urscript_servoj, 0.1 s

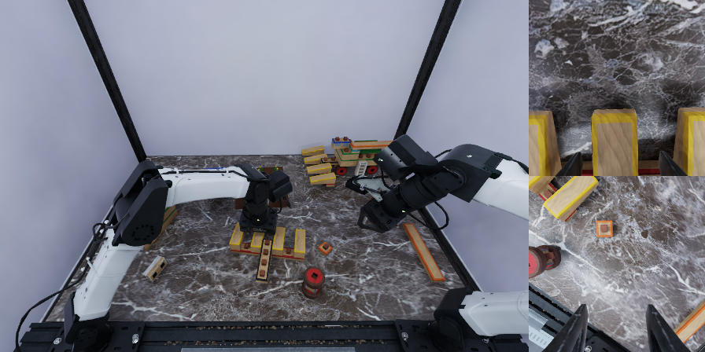R joints 42 65 65 -66 1 1, 196 -240 200, 32 25 -91, 62 -79 0, 42. L joints -57 131 108 -60 -7 -46, 282 24 40, 16 -3 -99, -14 -99 1, 57. Camera -179 3 660, 76 1 -65, 0 -100 -1
servoj([0.7370, 1.1276, 1.1283, -1.1529, 0.0237, 0.0171]) # right
rq_move(142) # right
servoj([-1.0036, 2.2883, 1.8824, -1.0546, -0.1261, -0.8102]) # left
rq_move(101) # left

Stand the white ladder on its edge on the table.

rq_move(143) # right
servoj([-1.0128, 2.2884, 2.2023, -1.3987, -0.1237, -0.7771]) # left
rq_move(99) # left
